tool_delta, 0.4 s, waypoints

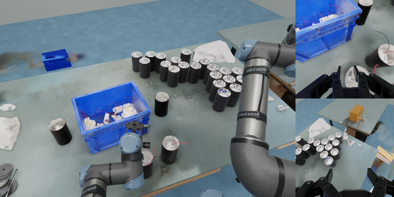R 601 529 756, 31 81 49, 81 4 -59, 88. L -56 876 536, 2 87 50, 100 0 -5, 36. Camera 1103, 0 71 70, 100 0 0

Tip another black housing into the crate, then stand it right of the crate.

R500500500500500500500 L458493493500500500500
